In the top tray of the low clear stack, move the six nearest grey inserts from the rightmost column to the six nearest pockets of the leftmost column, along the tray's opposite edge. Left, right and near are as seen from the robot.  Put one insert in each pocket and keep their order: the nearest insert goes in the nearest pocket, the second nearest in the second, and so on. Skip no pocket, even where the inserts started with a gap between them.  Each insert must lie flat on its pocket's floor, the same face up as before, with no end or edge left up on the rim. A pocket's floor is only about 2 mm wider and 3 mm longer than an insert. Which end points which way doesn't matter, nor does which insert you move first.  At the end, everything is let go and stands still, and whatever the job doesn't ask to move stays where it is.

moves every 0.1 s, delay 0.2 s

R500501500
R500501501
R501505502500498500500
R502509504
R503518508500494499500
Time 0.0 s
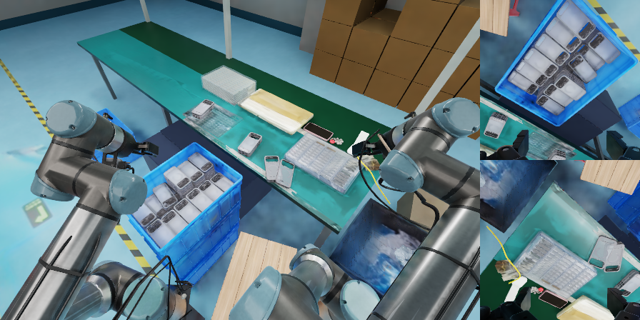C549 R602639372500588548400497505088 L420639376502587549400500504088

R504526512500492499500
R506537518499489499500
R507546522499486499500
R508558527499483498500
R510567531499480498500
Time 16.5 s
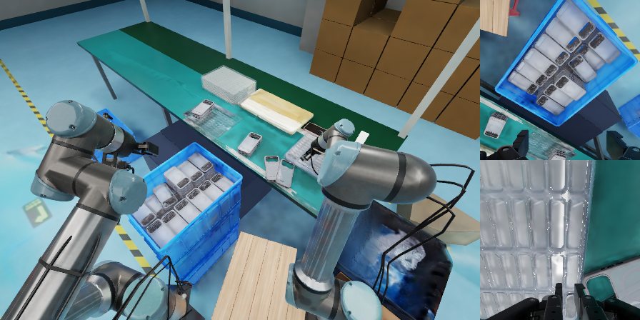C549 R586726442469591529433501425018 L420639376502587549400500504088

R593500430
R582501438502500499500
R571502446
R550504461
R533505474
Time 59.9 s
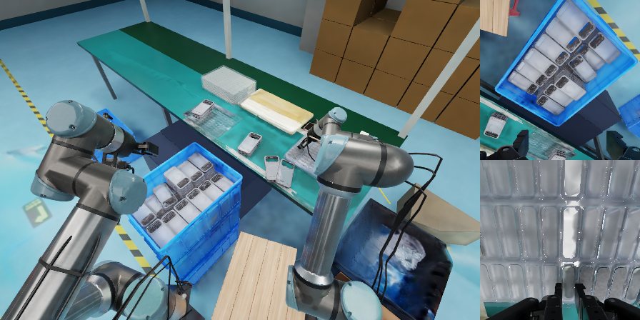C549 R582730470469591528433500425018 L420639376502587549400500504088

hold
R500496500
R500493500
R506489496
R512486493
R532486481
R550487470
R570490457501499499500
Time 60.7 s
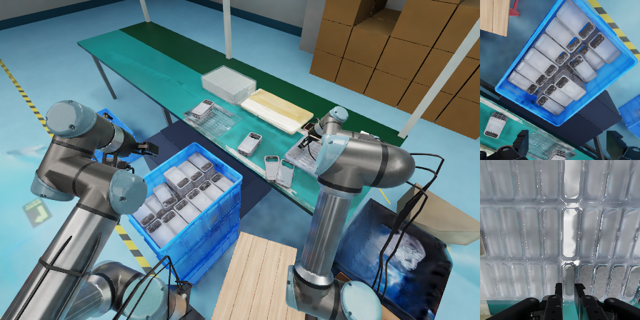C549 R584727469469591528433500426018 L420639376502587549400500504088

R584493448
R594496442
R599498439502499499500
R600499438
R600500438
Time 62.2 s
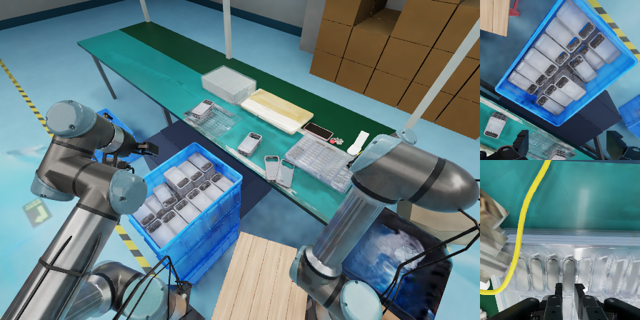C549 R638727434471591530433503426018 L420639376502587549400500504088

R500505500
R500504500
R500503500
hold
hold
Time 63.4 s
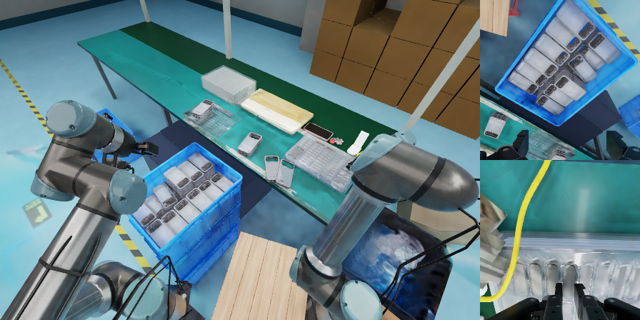C549 R638729434470591530434503425018 L420639376502587549400500504088

R500503500
R500502500
R500502500
hold
R500501500
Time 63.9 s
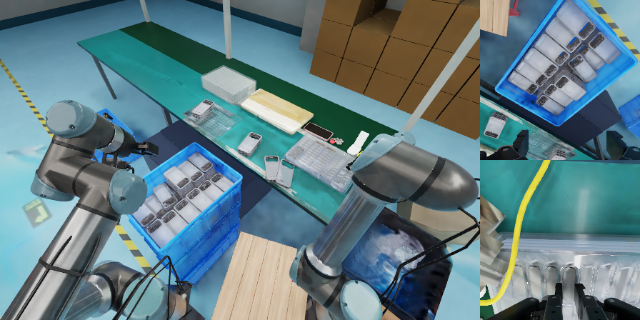C549 R638730434470591530434503425018 L420639376502587549400500504088

R500501499
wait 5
R499501499500500500482
R499501499500500500482
R499501499500500500482
hold
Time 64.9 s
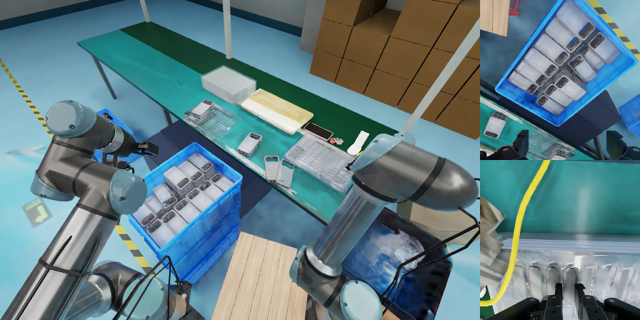C549 R638730434471591531434504425018 L420639376502587549400500504088

R499501499500500500487
R499500499499500500487
R499496499499500500487
R499492499
R494488504
R488485508
R469483523
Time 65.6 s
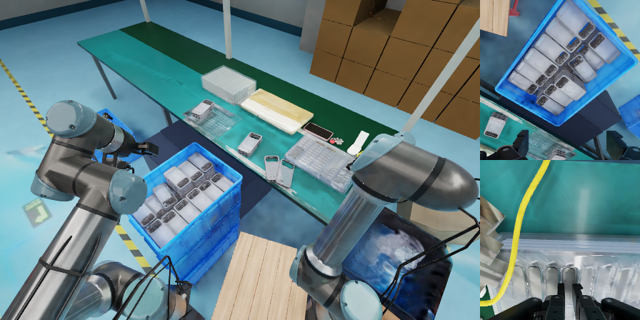C549 R638730433470591530434503425013 L420639376502587549400500504088

R453483534500500501490
R433487548
R419490557
R410494564499500501490
R404496568
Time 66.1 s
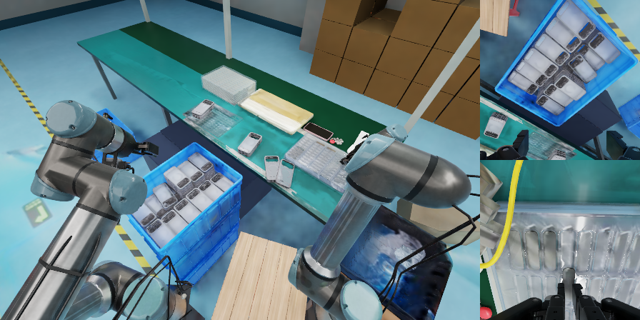C549 R626726443470591530434502425013 L420639376502587549400500504088

R403498568498500501490
R402499568
R413501560
R424502552
R445504537
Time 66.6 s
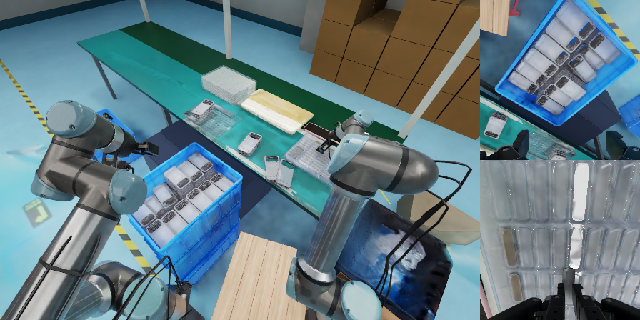C549 R602725462469591529434501425013 L420639376502587549400500504088

R463506525
R478507514
R488507508
R494507504
R497507502
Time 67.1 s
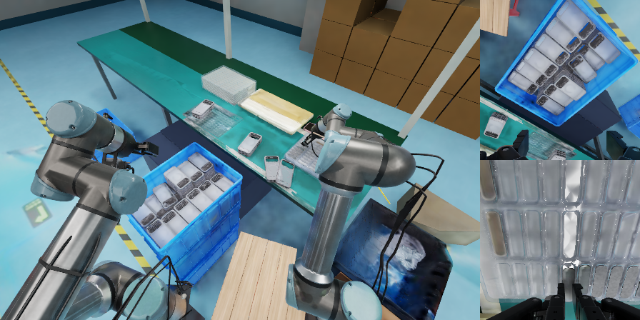C549 R586727474469591528434500425013 L420639376502587549400500504088

R498506501
R498505501
R498504500
R498502500
hold
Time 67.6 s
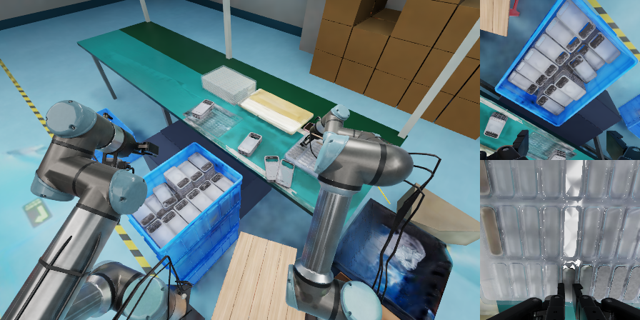C549 R585729474469591528434500425013 L420639376502587549400500504088

hold
hold
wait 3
R500500500500500501514
R501500500500500501505
R501500500500500501505
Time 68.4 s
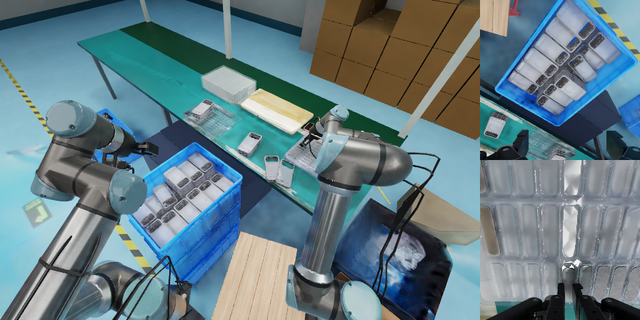C549 R585730474469591528434500425013 L420639376502587549400500504088

R501500500500500500505
hold
hold
hold
hold
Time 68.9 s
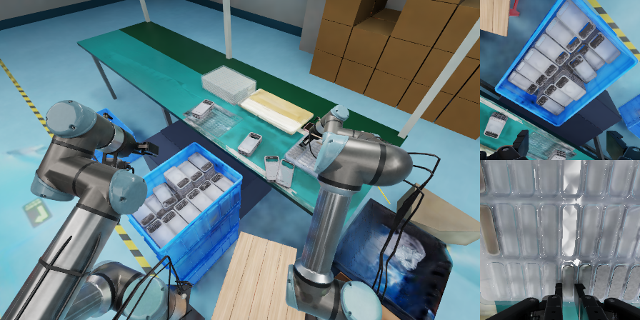C549 R585730474468591528434500425018 L420639376502587549400500504088

R501500500498500501500
R501501499496500503500
R501501500497500503500
R501501500497500503500
hold
R500502500
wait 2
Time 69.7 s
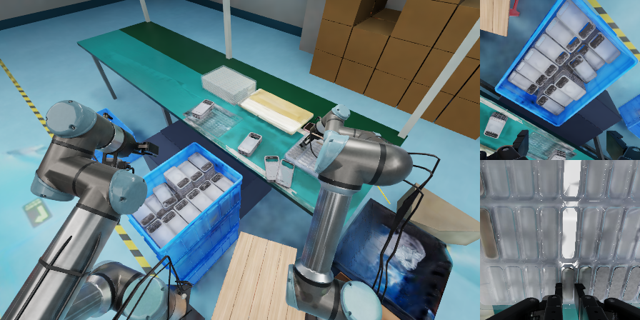C549 R585730474466591525434496425018 L420639376502587549400500504088

R500501501
R500501501
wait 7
R501500501
hold
hold
R501501500500500500482
R501501500500500500482
R500501499500500500482
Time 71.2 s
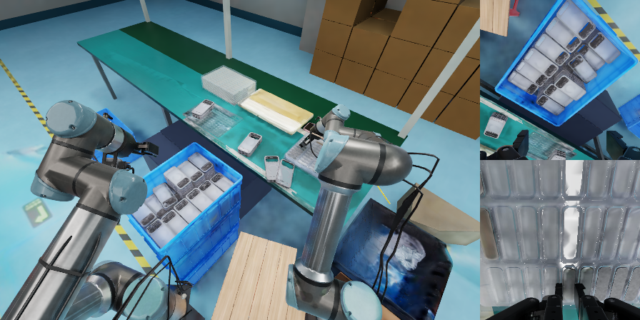C549 R585731474466590525434496425018 L420639376502587549400500504088

hold
R500500499500500500487
R500500499500500499487
R500500499500500499487
hold
R500499499501500499490
R500498499502500499490
R500497499502500498490
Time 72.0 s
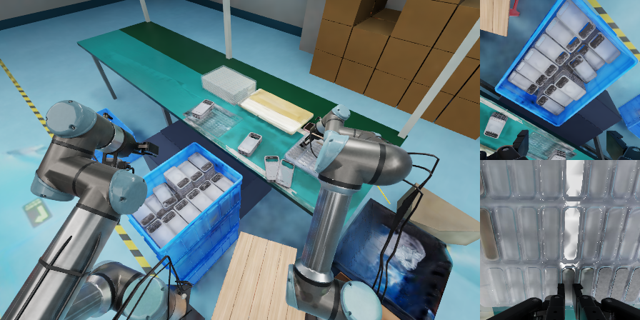C549 R585731474466591525434496425013 L420639376502587549400500504088

R500496499503501498490
R500496499502501498490
R500496499
R499496499
R499496500
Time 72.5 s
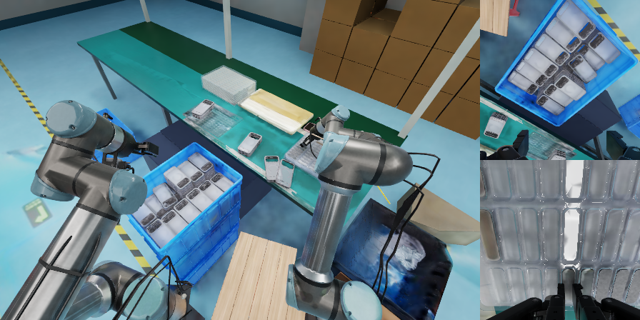C549 R586731474468591527433499426013 L420639376502587549400500504088

R498496500
R498497500
R498497500
R499497500
R499497500
R499497500
R499497500
R499497500
R499497500
R499498500
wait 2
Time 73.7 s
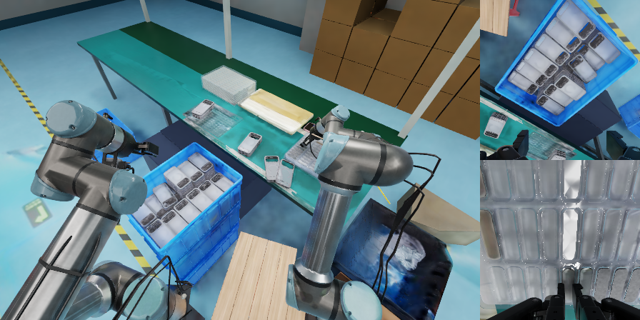C549 R586730474468591528433499426013 L420639376502587549400500504088

hold
hold
R500500501500500500514
R500500501500500500505
R500500501500500500505
R500500501500500500505
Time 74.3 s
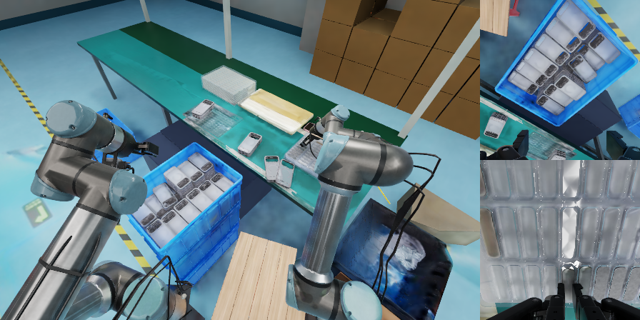C549 R585730474468591528433499426013 L420639376502587549400500504088

hold
hold
hold
hold
hold
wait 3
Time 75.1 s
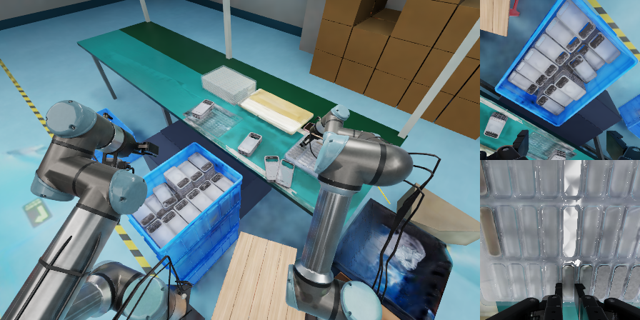C549 R585729474468591528433499426018 L420639376502587549400500504088

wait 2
R500497500
R500494500501500499500
R500488499501500499540
R499481499501500499540
R495473496502499499540
R492468493501500499540
R488465490501500499540
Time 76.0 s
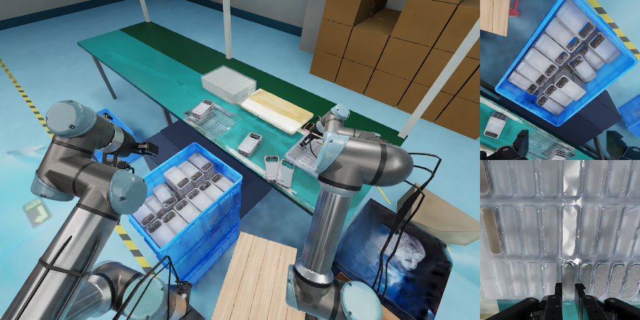C549 R585728474469591528433500426026 L420639376502587549400500504088

R485464487501500499538
R484468486501500499530
R484471486502500499529
R487478489502500499515
R491484492
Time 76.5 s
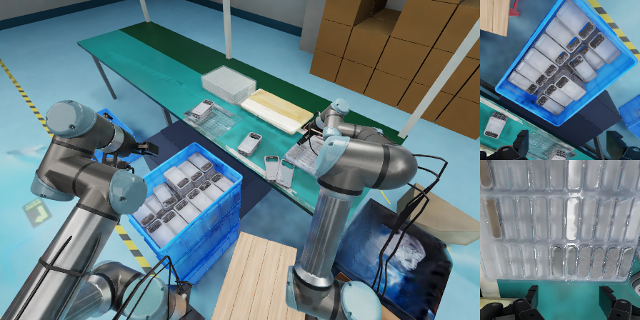C549 R581718471470591529433502426086 L420639376502587549400500504088

R494489495
R497493497
R498495499
R499497500
R500497500
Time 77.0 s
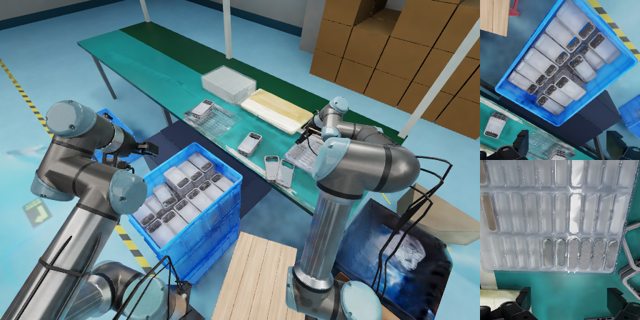C549 R579714469470591530433503426087 L420639376502587549400500504088

R500497500
R500497500
R500497500
R500498500
hold
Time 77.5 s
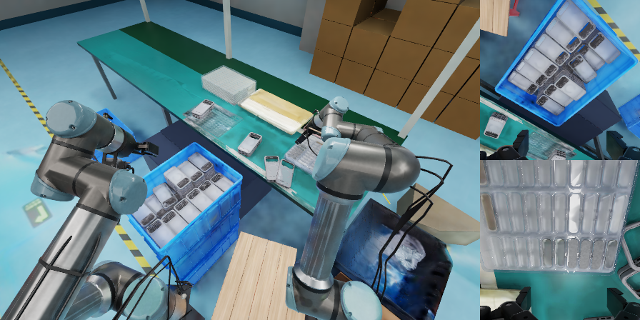C549 R579714469470591530433503426087 L420639376502587549400500504088

hold
hold
hold
hold
hold
